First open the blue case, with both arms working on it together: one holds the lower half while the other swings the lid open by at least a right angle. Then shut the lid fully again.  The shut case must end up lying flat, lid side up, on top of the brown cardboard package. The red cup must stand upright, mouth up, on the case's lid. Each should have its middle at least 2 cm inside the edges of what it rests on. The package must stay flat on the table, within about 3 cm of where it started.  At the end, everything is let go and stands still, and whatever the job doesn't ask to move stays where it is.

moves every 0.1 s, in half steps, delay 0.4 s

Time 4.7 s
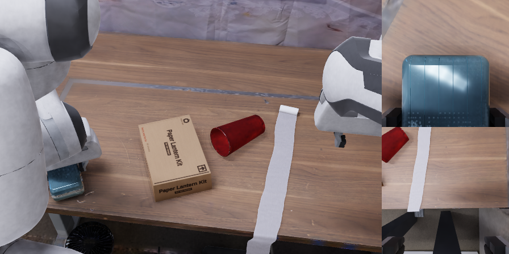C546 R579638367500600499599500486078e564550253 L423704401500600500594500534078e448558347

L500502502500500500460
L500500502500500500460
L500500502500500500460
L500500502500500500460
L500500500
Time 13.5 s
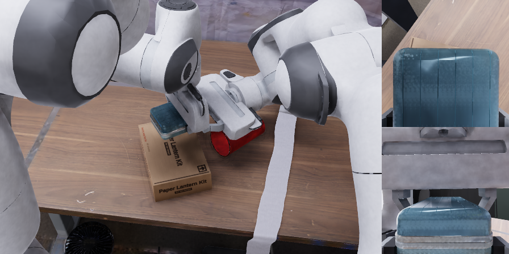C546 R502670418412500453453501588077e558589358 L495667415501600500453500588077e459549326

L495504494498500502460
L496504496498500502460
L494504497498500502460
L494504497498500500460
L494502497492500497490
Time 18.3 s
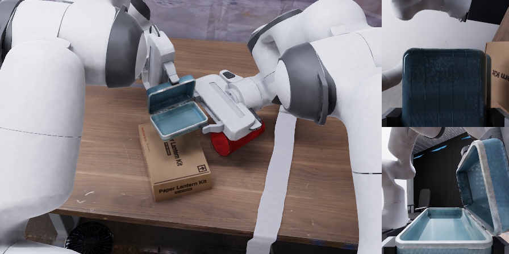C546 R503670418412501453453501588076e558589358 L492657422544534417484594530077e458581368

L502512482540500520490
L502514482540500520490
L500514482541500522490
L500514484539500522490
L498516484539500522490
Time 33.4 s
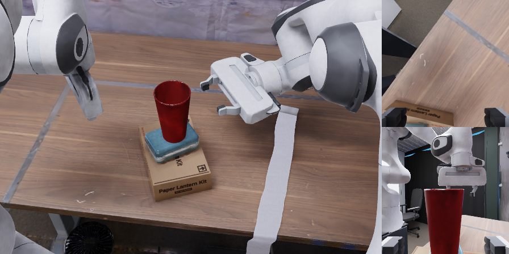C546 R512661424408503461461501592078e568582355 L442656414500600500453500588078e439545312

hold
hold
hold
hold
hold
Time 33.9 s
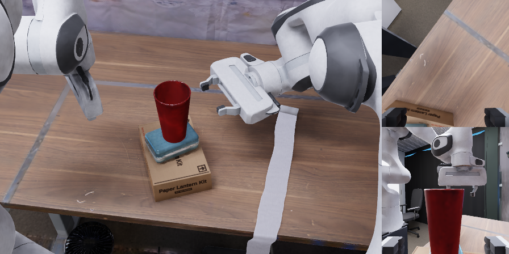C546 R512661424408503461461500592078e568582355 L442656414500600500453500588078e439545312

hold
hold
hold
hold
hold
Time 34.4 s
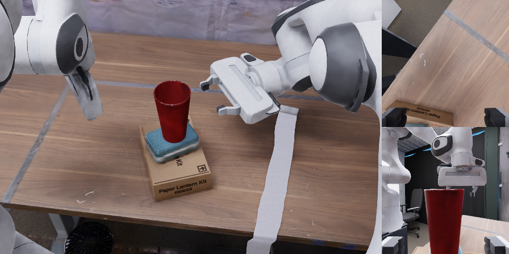C546 R512661424408503461461500592078e568582355 L442656414500600500453500588078e439545312

done
